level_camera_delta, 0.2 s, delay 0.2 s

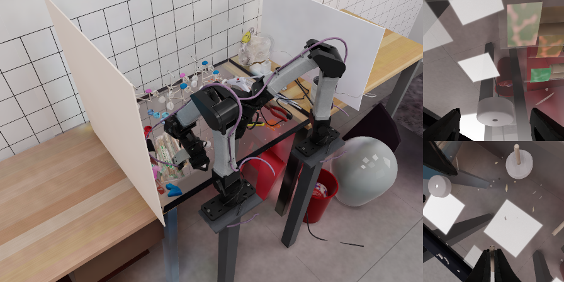R 66 1000 954, -43 90 -11, 28 25 93, 3. L -31 1053 883, 33 94 9, -29 1 96, 56. Camera 1072, 0 73 69, 100 0 0

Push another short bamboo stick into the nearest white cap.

R482467466515474543497 L500501500
